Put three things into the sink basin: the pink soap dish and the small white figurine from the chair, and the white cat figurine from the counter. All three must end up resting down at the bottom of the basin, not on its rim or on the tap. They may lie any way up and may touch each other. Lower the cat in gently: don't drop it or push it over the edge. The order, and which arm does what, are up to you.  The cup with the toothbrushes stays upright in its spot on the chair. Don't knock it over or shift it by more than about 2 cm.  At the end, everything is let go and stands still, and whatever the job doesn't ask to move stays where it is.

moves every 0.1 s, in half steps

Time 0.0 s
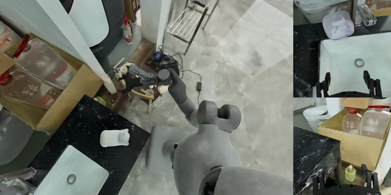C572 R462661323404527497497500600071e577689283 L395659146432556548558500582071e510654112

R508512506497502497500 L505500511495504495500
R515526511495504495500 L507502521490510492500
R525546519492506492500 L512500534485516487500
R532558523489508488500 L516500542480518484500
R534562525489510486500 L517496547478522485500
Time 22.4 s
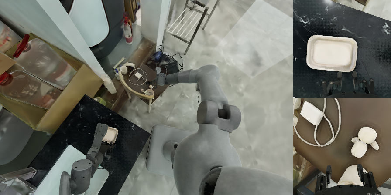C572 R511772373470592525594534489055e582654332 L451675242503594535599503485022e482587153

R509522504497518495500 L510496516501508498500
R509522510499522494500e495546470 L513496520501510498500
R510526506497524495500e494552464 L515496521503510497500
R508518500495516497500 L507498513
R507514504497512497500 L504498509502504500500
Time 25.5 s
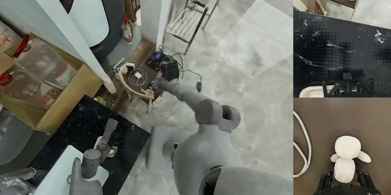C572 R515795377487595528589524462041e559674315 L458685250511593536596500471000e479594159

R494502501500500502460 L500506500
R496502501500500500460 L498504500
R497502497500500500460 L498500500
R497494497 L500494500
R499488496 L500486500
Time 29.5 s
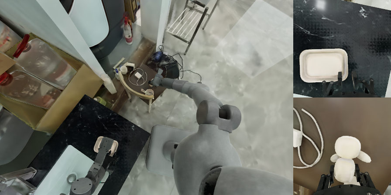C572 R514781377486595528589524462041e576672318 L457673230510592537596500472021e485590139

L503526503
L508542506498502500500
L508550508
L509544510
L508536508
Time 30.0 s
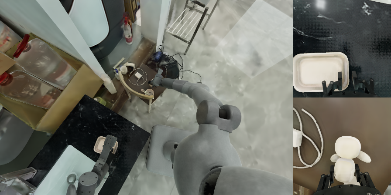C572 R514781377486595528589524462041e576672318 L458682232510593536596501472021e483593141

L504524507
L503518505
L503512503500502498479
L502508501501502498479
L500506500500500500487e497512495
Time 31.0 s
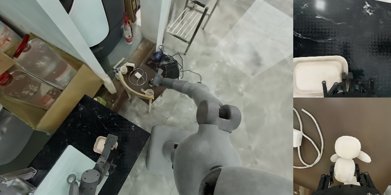C572 R514781377486595528589524462041e576672318 L459685233511593536596500471005e482596142

L501468498
L500446500
L497432505
L499430502
L497454503
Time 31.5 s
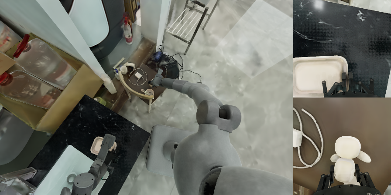C572 R514781377486595528589524462041e576672318 L459673232512593536596499470005e484591141

L495480503
L498496500
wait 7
R493490497501492496490 L495502495
R487482495501482494490 L489502488502498500495
R472468492502472491490 L479506478
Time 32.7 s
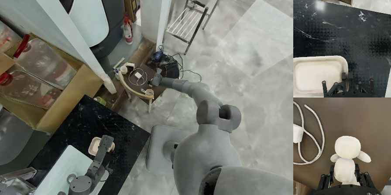C572 R513779376488595527593521469041e576671319 L457671231511592537596500471005e485590139

R469460491503466487490 L473510473502496500495
R463456490503462487490 L473512471501494498495
R463454492503462487490 L472512469501496498495
R465454490504462489490 L471512472501496498495
R465452490502462491490 L471512472503496497495
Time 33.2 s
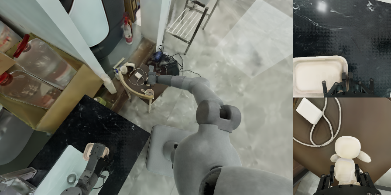C572 R505768373490596526600510501041e575666324 L450673225511591540597500474005e485592136

R467452489502462489490 L471512472
R467448491504462491490 L470514470502496500495
R464446488504462493490 L471512472502494500495e500522484
R468444487502462491490e501484512 L473512471e498522484
R467442483503460493490e501484512 L474510475503496497495
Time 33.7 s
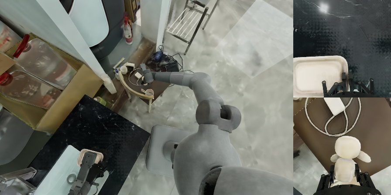C572 R498756370490597524594501534041e574660329 L443674218510590542597500477005e486596132

R465438481503462495490 L471510474
R469436481503462495490 L471512472502496500495
R466436479503462497490 L473514471502494500495
R468436477502464500490 L473514471502494500495
R471436474502466500490 L473514471501496498495
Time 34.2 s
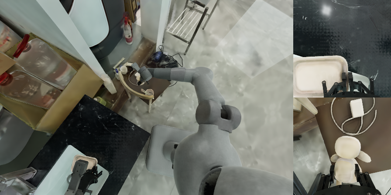C572 R491741364486597522578497563041e575654333 L435676212509589545598500481005e486599130

R472438469502466500490 L473516471501496498495
R472438467500466502490 L471518472
R471438464499470504490 L473522473500496500495
R475438463501472504490 L474522475502496500495
R474440459499470506490 L476526477500496498495
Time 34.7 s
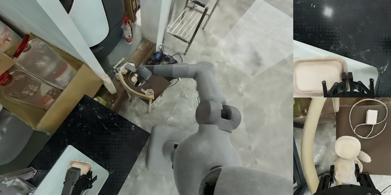C572 R484726355479596517558499581041e577647337 L428679206508588547599500484005e485602130

R476442458499470506490 L474530477
R480446457499472506490 L477532481500498498495
R479448454497474507490 L479534482500496498495
R481448453496474509490 L482536484
R480448449496474509490e507456513 L482538486498498499495
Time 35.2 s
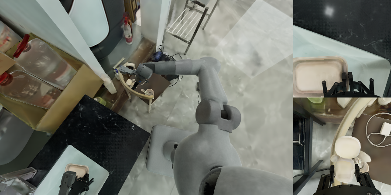C572 R479713343469595508537505593041e578640339 L422686202507588548599499487005e483606132

R484452448498474509490e505456513 L483540488
R482452447496474509490 L483540490496498499495
R482454447494474510490 L485542489
R481454445494476512490 L485542489498498499495
R481456443494476512490 L487544489495498497495
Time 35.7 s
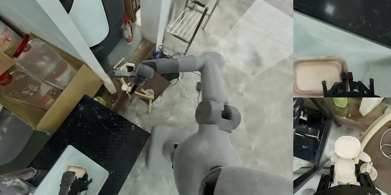C572 R474701330460592495515511598041e579633341 L417694199507589546599498489005e480611136

R483460442494474510490e497478505 L488542493
R482460440494474510490e495480505 L488542494498498499495
R479458443496474511490 L488544493496496499496
R480460439494472512490 L488542493
R479462437492470510490 L488542494498498499495
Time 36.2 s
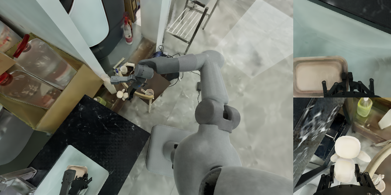C572 R469692315455587480490517598041e577632341 L413703197506590544600498491005e478616141

R477462438494470510490 L488544493
R475462438494470510490e473504500 L490544494496498499495
R477464436496468507490e466500502 L490544494
R476464442497468507490 L493544496498498499495
R475466436497466505490 L497546495
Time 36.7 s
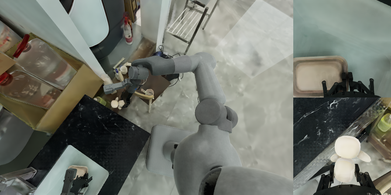C572 R463684299458583464462519590041e568634341 L410713196506590543600497493005e476623147

R475468436499466504490 L500544498
R474470434500464500490 L502544501
R475474436503464497490e422478493 L504544501
R473476436507464494490e413466489 L504538501
R473476438510464491490 L502530501
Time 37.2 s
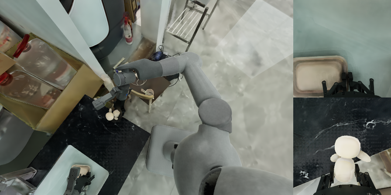C572 R458679283474586455435519574041e550632338 L410722195506590542600497493005e476630151

R475480436512466489490 L503516503498500500517
R477482438513468487490 L505510503498500500517
R478484439515468486490 L506506499498500499514
R476484442517468486490 L501502498500500498505
R479496445517470486490e411420436 L501490496
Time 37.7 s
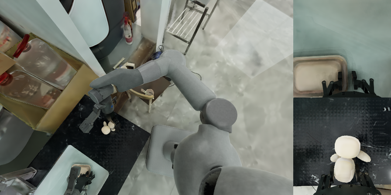C572 R454676267499592461419522554041e527620328 L410722195506591542600497494021e476630152

R479506445517470486490e417424425 L503482495
R485524473512482491490 L501458496
R494536491505494497490 L499450496
R499538502 L498456499
R502526500e497492497 L503468503500504500500
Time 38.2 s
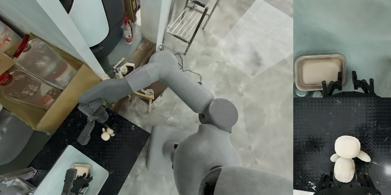C572 R451682261507594467415523547041e517613319 L410713195506590543600497493021e476624148

R502516500e499480496 L508474506
R499510504 L506478507
R499508502 L505482505500502500500
R500506500 L503486503
R502506500500500500517e499478496 L503488503500504500500
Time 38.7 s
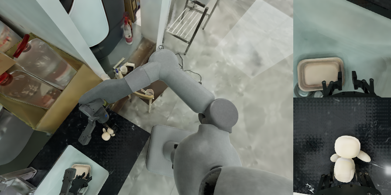C572 R451684261507594467415523547041e517611319 L411708197507590543600497491021e476621146

R502504500500500500517e499472494 L505488503
R499500506504500501515 L505488505
L503488503
L500494502
R503502497
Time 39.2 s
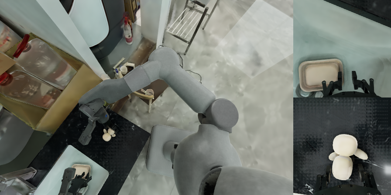C572 R451684262507595469415522547056e517608318 L412706198507590543599497490021e477619146

R504502499e499484494
Re499484496
R497498505
hold
hold
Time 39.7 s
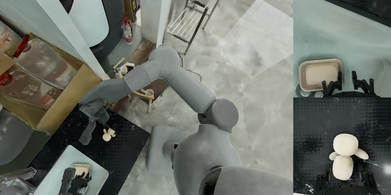C572 R451684262507595469415522547056e517606318 L412706198507590543599497490021e477619146

hold
hold
hold
hold
hold
R498488500 L503486505500504500500
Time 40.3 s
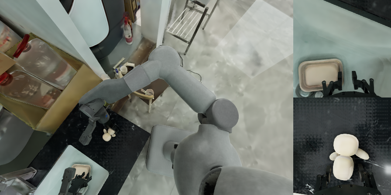C572 R451684261507595469415522547056e517605318 L412706198508590543599496490021e477618146

R499478502 L505472513
R497462507 L508452525502506501500
R498452511 L513440530500510500500
R497450515500504500500e511454495 L515436531500510502500
R498456519e514454497 L518436535500510502500
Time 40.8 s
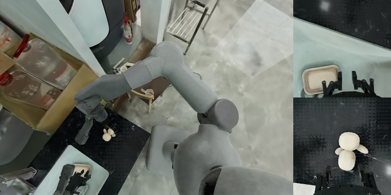C572 R452675263508594468415523547056e519600318 L416694204511590542598496483021e477612146

R501480539500508502500 L521440536499510502517
R506500546496512501500 L522442540497512505517
R512512553496514499500 L527448547497512505530
R514516550495512497500e528496524 L530454551497512505521
R514516550497512497512e527494520 L531462554497512505513
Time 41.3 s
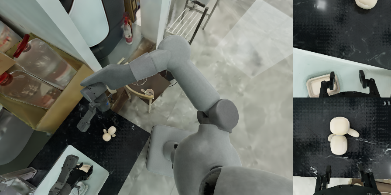C572 R454675274505593464420525554058e525598323 L422682214512592538596498474054e478603148

R510512553500514500512 L532466556496510507500
R509512549496514501510 L534472558496510507500e505462523
R512512551496514499500 L536476559496512507500
R514516550498514499500 L536484557494510508500
R513516548498514500500 L536486559496508507500
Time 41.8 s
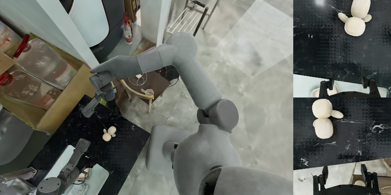C572 R456677286499593463427525563069e532599329 L431677228509594532594502466055e479596154

R515516548496514499500 L537486561498510509500
R516516550496514499500e529502518 L537488561498510509500
R516516550496514499500e528502516 L539490563497508507500
R512512553498514500500 L539490563497508507500
R511512549499514502500 L539490563498510509500
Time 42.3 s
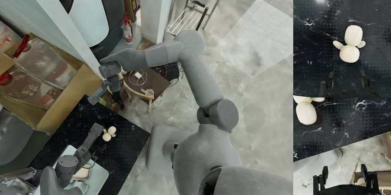C572 R459681299495592460434527571069e539601334 L440675243505596529591507459055e480592161

R511512549497514503500 L539490563498510509500
R512512544496512501500 L538492557497508507500
R511512539498510499500 L532492548497506507500
R510510533498508499500 L526492539497506507500
R506506519 L516494523
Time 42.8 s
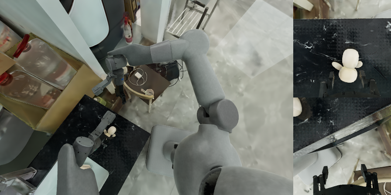C572 R461683307490591459440528575069e545603337 L447673255501597526588512454055e481590169

R506506517500506500500 L511496520e497510505
R506508517 L511496520500502502500e495512505
R506506515498506500500 L515498521
R505506513 L512498516500502502500
R505506513 L509498514
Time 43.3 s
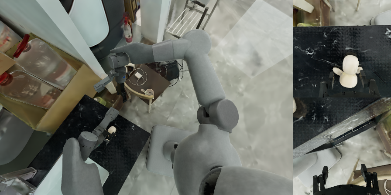C572 R462684311488590459443528577069e547604338 L449673258499597525587513453055e480591171

R505506511500504500500 L509498514500502502500
R505506511 L509498514
R505506511 L509496514500502502500
R504504507500502498500 L507496511
R503504505 L504496507e496510501
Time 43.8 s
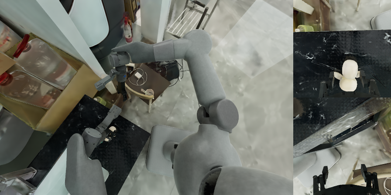C572 R462684313487590459444527578069e548604338 L451672261498597525586514452055e481591173

R503502503 L501498504e495510497
R503502503 L503500503
R503502503
R503502503
hold
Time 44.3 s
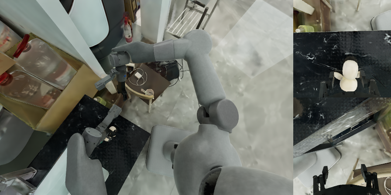C572 R462684313487590459444528578069e548604338 L451672261498597525586514452055e480592173

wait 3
L501512496500498500500
L502526491500496500500
L505542487500492498500
L507552484498490499500
L506548490498494500500
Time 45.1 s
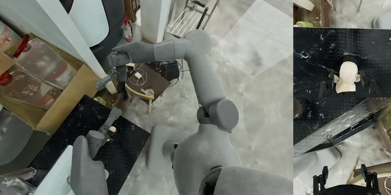C572 R462684313488590459444528578069e548604338 L451680259497597525589515457055e479595171

L504540499e489534498
L502528501e492530500
L505520505
L499510502500500500460
L499504502500500500460
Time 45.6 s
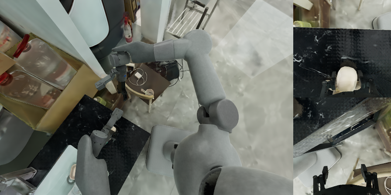C572 R462684313488590459444528578069e548604338 L452685260497597525589514457044e477600171

L498502500500500500460
L500502500500500500460
L502502500500500500460
L502502500500500500460
L502496500
L502488500
L500466500
